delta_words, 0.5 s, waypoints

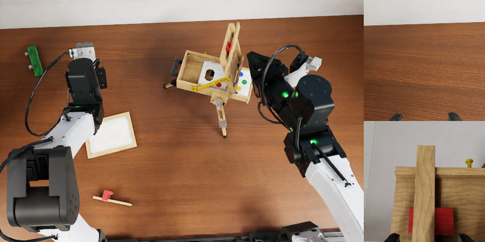R 162 590 379, -42 18 89, 29 95 -6, 34. L -282 753 472, -32 43 84, 95 19 26, 27. Camera 896, 0 93 37, 100 0 0

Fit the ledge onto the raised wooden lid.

R right 0 tipaway 0 close 1 L left 158 down 77 near 2 tipaway 4 ccw 7 tipright 10 open 1
